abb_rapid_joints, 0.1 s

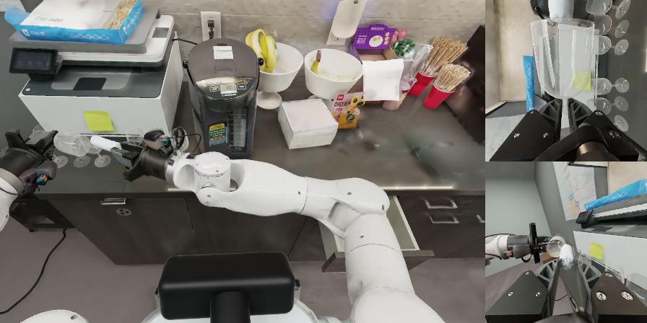R joints -22 -71 10 -103 84 8 -20, 436 263 251, 44 90 -9, 87 -45 -23, 14. L joints 9 16 3 -112 1 -4 0, 485 435 240, 96 -16 -22, -22 1 -98, 7. Camera -5 1 756, 61 -6 -79, -5 -100 4
T_ROB_R: MoveAbsJ [-22.4,-71.5,10.5,-103.1,83.5,8.3,-19.8], vmax, fine, tool0;
T_ROB_R: g_MoveTo 13.5;
T_ROB_L: MoveAbsJ [9.5,16.4,2.5,-111.8,1.4,-3.7,-0.1], vmax, fine, tool0;
T_ROB_L: g_MoveTo 6.9;

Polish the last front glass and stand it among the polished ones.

T_ROB_R: MoveAbsJ [-21.9,-71.3,9.8,-103.1,82.8,8.5,-19.9], vmax, fine, tool0;
T_ROB_R: g_MoveTo 0.0;
T_ROB_L: MoveAbsJ [9.6,20.9,2.3,-118.1,1.4,-1.5,-0.2], vmax, fine, tool0;
T_ROB_L: g_MoveTo 0.0;
